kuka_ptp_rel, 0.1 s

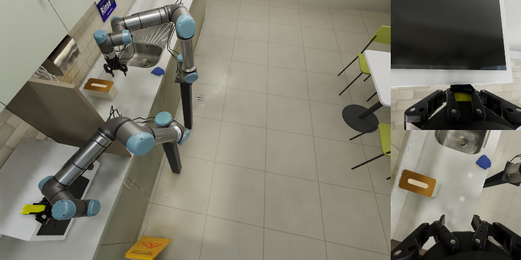R joints 121 -87 89 -92 -90 -78, 373 73 309, -1 -1 -100, -95 -32 1, 79. L joints 153 -51 61 3 -220 189, 430 979 304, 97 21 -14, -21 98 0, 36. Camera -353 928 1293, 10 -47 -87, -98 -21 0

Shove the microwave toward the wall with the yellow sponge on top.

L: GRIP(0.0)
